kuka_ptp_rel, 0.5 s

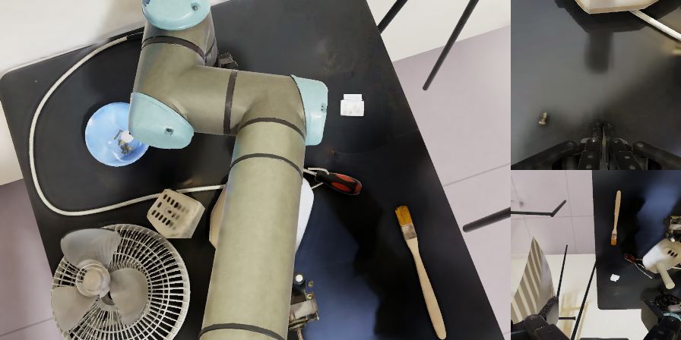R joints 45 -126 110 -96 -71 -42, 379 -288 430, 48 -1 -88, -1 100 -1, 88. L joints 68 -38 60 -110 -92 -40, 774 39 22, -5 -1 -100, -32 95 1, 5. Camera 436 41 968, 21 -6 -98, -26 -97 0

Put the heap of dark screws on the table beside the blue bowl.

L: PTP_REL {A1 0.00, A2 -0.08, A3 0.00, A4 0.09, A5 0.00, A6 0.00}
L: GRIP(0.1)
